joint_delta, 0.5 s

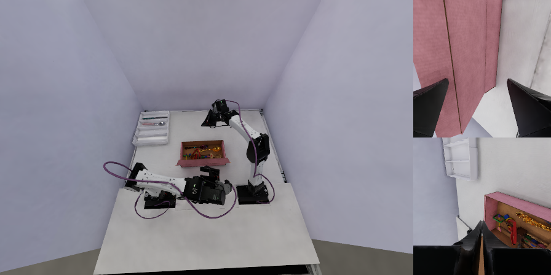R joints 26 114 103 -34 -28 47, 412 16 230, 36 71 -60, 3 -66 -75, 0. L joints -104 87 80 -62 -47 5, 57 -6 234, 66 -40 -64, -70 -2 -71, 87. Camera -167 16 957, 54 -3 -84, -3 -100 1

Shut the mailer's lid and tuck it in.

R500499499505510504500 L500500500500500500501
